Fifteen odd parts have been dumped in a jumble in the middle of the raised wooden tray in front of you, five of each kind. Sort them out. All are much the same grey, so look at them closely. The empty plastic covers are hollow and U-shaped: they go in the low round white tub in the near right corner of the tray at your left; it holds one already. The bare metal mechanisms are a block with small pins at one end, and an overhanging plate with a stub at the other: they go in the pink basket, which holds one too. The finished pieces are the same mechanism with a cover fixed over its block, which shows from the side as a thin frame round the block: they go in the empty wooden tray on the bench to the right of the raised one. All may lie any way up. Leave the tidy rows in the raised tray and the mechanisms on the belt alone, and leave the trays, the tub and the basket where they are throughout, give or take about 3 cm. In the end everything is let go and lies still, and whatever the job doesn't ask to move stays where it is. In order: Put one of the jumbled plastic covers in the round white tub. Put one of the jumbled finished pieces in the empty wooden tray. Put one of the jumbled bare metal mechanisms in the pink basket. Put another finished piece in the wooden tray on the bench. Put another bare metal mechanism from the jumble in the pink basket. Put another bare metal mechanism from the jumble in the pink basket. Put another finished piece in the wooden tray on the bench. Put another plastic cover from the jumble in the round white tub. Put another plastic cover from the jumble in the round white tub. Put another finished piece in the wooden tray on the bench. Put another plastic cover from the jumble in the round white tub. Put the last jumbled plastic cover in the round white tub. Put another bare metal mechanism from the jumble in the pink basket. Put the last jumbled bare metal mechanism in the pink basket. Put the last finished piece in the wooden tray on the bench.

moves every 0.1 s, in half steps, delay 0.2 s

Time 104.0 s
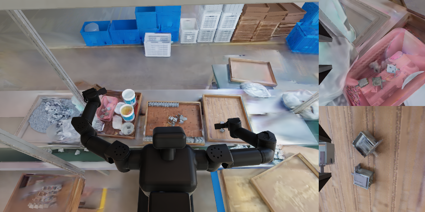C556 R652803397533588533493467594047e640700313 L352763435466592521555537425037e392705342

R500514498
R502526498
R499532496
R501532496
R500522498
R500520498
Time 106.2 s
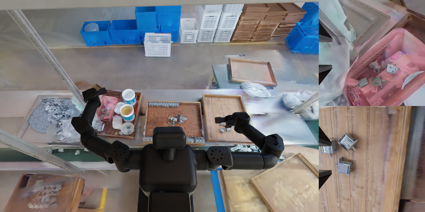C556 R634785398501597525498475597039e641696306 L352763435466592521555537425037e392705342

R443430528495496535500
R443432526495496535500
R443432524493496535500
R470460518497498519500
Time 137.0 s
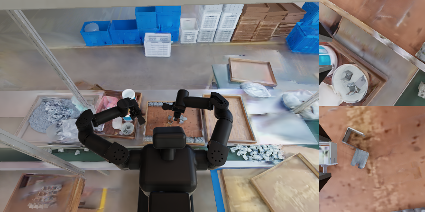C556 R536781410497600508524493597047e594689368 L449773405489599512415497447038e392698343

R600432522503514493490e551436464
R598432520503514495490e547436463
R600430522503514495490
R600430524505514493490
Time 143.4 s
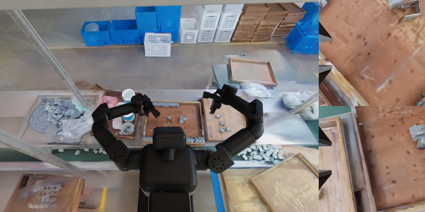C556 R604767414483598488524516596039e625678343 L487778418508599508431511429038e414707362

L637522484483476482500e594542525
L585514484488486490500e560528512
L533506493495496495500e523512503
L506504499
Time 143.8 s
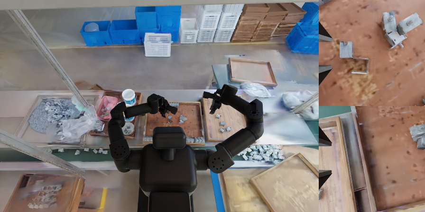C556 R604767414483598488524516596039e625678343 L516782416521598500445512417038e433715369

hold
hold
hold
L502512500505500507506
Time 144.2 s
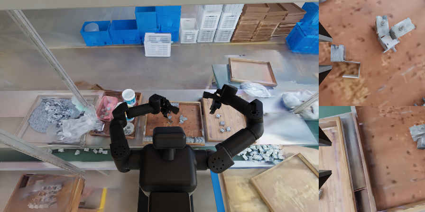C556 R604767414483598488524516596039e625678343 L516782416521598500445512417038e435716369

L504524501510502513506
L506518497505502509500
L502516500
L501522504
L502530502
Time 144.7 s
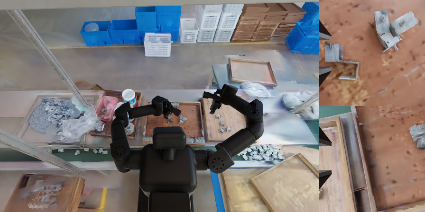C556 R604767414483598488524516596039e625678343 L517785416516599503445512418043e438717370

L502532500
L500520500
L498510498500502502478
L500504500502502500478
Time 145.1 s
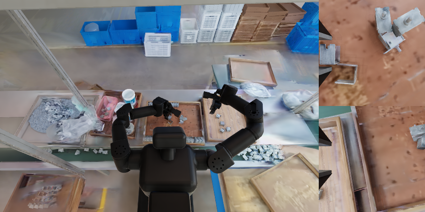C556 R604767414483598488524516596039e625678343 L518790416516599503445512417043e439718370

L498504500500500500485
L498504500500500502491
L498494500500500502491
L498482498500500500491
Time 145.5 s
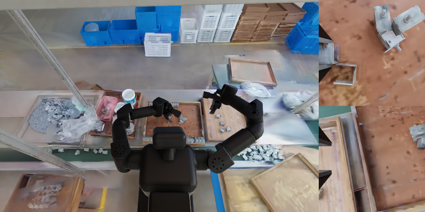C556 R604767414483598488524516596039e625678343 L518791416516599504444512418031e439718370

L498448500
L499418504
L501440508
L501478506
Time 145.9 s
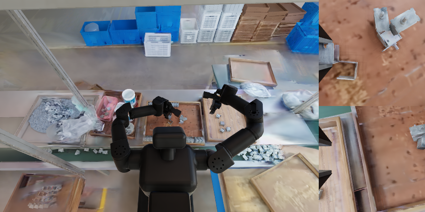C556 R604767414483598488524516596039e625678343 L518782416515599503444511418031e438716370

hold
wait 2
L493498505502502502490e496496501
L479492519510506503490e486488500
L459484538521512505490e469478498
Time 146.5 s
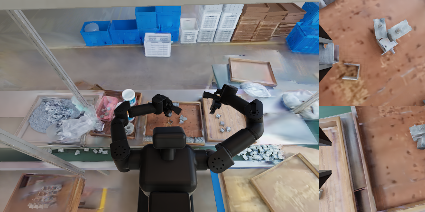C556 R604767414483598488524516596039e625678343 L518779416516599504444512418031e436712371

L439474553530518510490e455468494
L422466560534524513490e442460490
L407458558537530517490e431452482
L392454552537534521490e421446473
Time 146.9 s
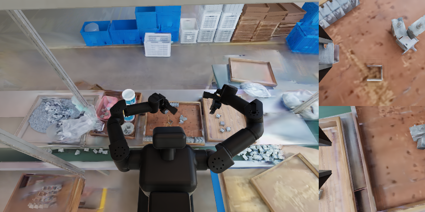C556 R604767414483598488524516596039e625678343 L506774426512597521432523430031e428707369

L382452539536536523490e416442462
L374454524534538525490e412442450
L371460504528540526490e410446438
L368470483520540529490e413454428
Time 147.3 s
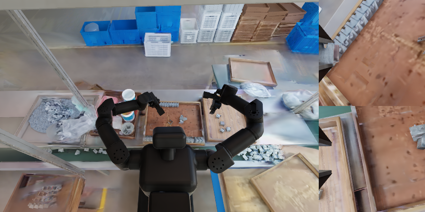C556 R604767414483598488524516596039e625678343 L483765434506589544413526459031e412697361

L370478464514540530490e420462419
L377490447510538527490e425472414
L383500434504534526490e432482409
L396510420499530524490e442494409
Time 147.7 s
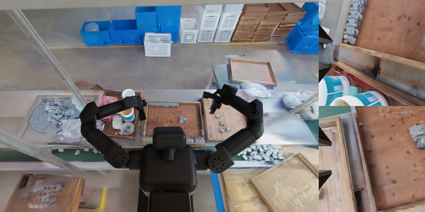C556 R604767414483598488524516596039e625678343 L457761427503584554401509490030e395689346

L409516418497528521490e451504412
L424522418492524517490e462512419
L439522424492520513490e472516429
L454522432494518511490e477518439
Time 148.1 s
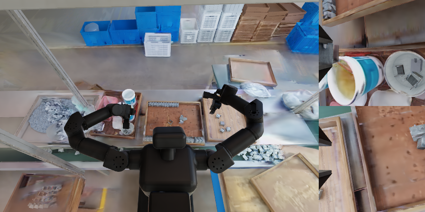C556 R604767414483598488524516596039e625678343 L437765410500586551401493511030e385689329

L466520444495514509490e485518450
L478514459495510505490e491516465
L488508475496506503490e495510480
L495502493e499504492
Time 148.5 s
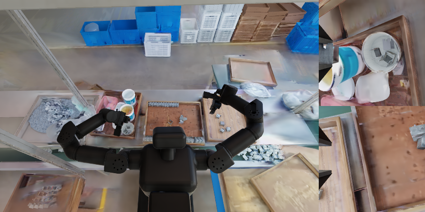C556 R604767414483598488524516596039e625678343 L429769398499589547403488523030e381692318

hold
hold
hold
hold
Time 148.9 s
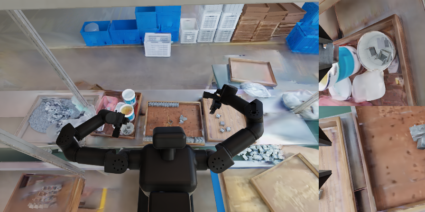C556 R604767414483598488524516596039e625678343 L429769397500589546404487524030e380693317

L500512500
L500524500498502498490
L502532498495504497490
L500532498498504498490
L500532498498504498490
L501534496495504497490
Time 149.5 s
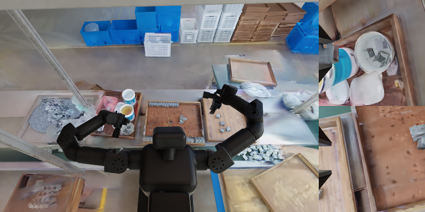C556 R604767414483598488524516596039e625678343 L429774398502589546404489526030e380693317

L500526498
L498526498496502499490
L500530498
L500532498498502498490
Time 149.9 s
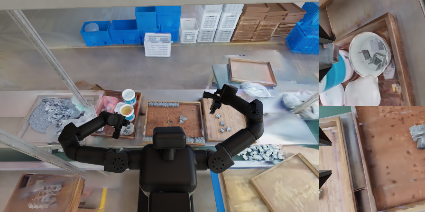C556 R604767414483598488524516596039e625678343 L429779397505590544404492528030e381694319

L501532496496504499490
L500532498496504499490
L500532498
L497526496498502498490
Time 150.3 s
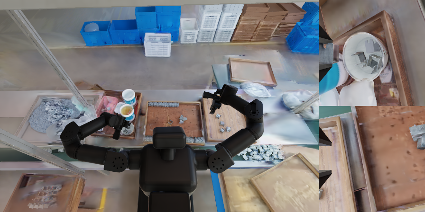C556 R604767414483598488524516596039e625678343 L430785397508590542405494531030e381694321

L499528496496504499490
L500530498496504499490
L500532498
L500532498498502498490
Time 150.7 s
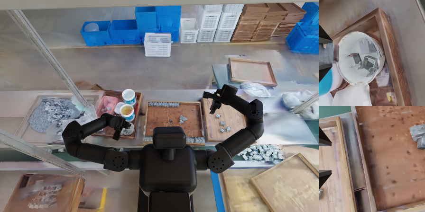C556 R604767414483598488524516596039e625678343 L430790397510591541406496533030e382694323

L501534496495504497490
L499534496496504499490
L498526498
L499526496
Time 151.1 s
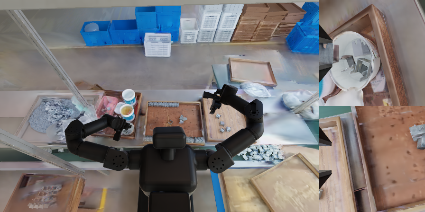C556 R604767414483598488524516596039e625678343 L430796397512591539406498535030e383695326

L500530498
L499534496
L499524496
L499522496
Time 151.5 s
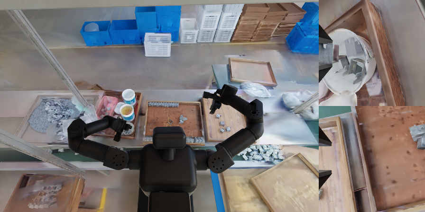C556 R604767414483598488524516596039e625678343 L430802398512591539406498535030e384695329

L500522498
L499518496498500500514
L499510496498500500510
L500504498500500500507
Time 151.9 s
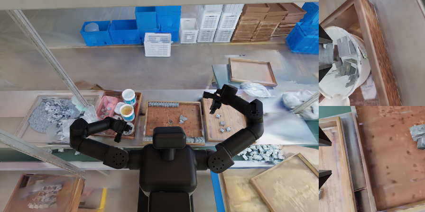C556 R604767414483598488524516596039e625678343 L430805397512592538407498535033e385696330

hold
L499474490
L495444482
L498434498
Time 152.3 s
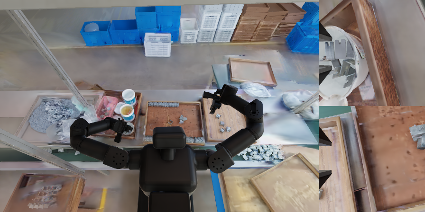C556 R604767414483598488524516596039e625678343 L429804395512592537407498536039e384696329

L503440510
L530436524499488506500
L553430535494476515500
L569426545492476517500
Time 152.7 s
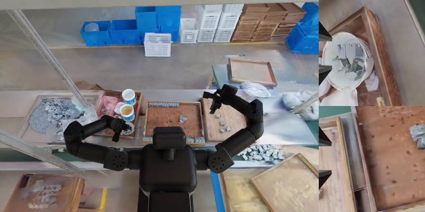C556 R604767414483598488524516596039e625678343 L430793395508593536405496530039e384693327

L569430543492474517500
L567430543495474519500
L567430541495474519500
L540456527497486508500
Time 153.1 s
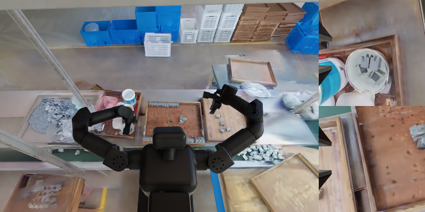C556 R604767414483598488524516596039e625678343 L444778402488595529402485511039e392685342

L514484514
hold
hold
hold
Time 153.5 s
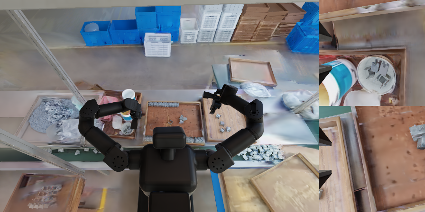C556 R604767414483598488524516596039e625678343 L449773405483595527402481505039e399681350

L507498505e505500505
L526500512501492494500e512504514
L555504520500484488500e522510525
L579508527499478482500e533518536
L599510530499472478500e542526542
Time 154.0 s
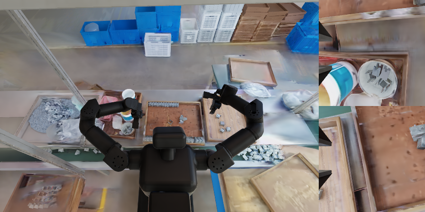C556 R604767414483598488524516596039e625678343 L454773408486595526401485499039e402682353

L615514530496466474500e551534547
L628518522492462473500e559542548
L633520513486460472500e563550547
L634524501482456472500e567556541
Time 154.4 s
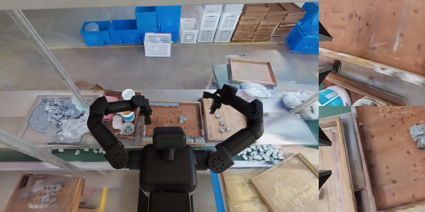C556 R604767414483598488524516596039e625678343 L477775414497598521404503473039e412689361

L630528489478454473500e568560535
L620530475472458476500e566560527
L606528467469460480500e563560519
L594526462470464486500e557554514
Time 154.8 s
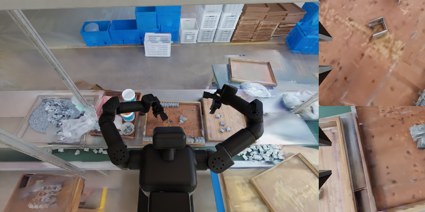C556 R604767414483598488524516596039e625678343 L503780413512599507420513442039e425699369

L577522461472470490500e548546507
L556516466478478491500e535534503
L533508477487488494500e518522501
L513502492496496499500e508510501
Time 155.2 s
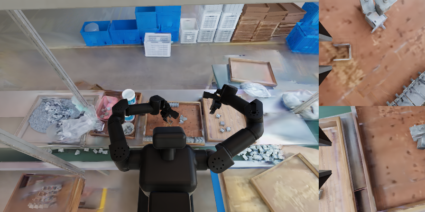C556 R604767414483598488524516596039e625678343 L518785406520598491436506423039e434708371

L504500497
hold
hold
hold
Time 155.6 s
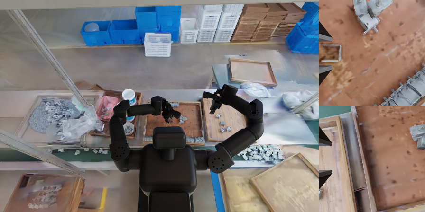C556 R604767414483598488524516596039e625678343 L520785405521597490438505422039e437710371

L504512499505500505500
L506524499510498513500
L505520495505500509500
L503516495
L500520502
L504528497
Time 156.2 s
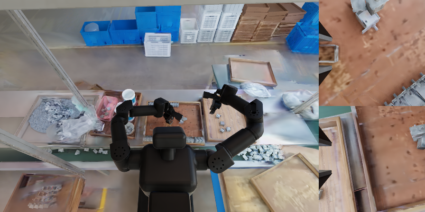C556 R604767414483598488524516596039e625678343 L521788405516599494438505422039e439711372

L503528495
L501518496500500500481
L500510498500500500481
L500504500500500500487
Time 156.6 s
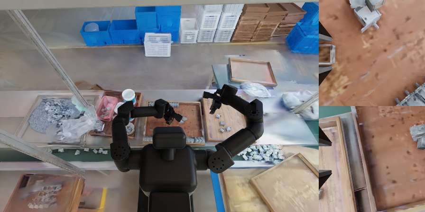C556 R604767414483598488524516596039e625678343 L521793404516599494438505422034e440712372

L500504500500500500491
L498494500500500500491
L498484500500500500491
L498474500
L500468502
